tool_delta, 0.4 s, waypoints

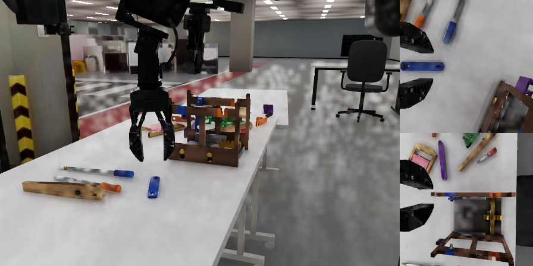R -18 80 1004, -9 100 3, -32 0 -95, 26. L -107 254 722, 1 100 0, 100 -1 8, 46. Camera 318, 0 27 96, 100 0 0

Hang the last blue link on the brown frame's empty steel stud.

R500500500500500500501 L498501542500500501501
